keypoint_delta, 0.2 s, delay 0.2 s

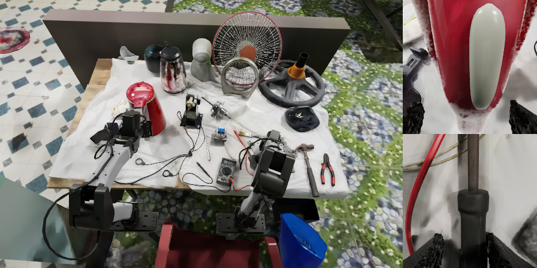R 290 981 452, -6 99 13, 94 2 33, 38. L -258 810 566, -8 62 78, 100 1 10, 72. Camera 996, 2 84 54, 100 -2 0

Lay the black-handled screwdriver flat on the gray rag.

R499507507537500518464498493 L500500508502491504510492511
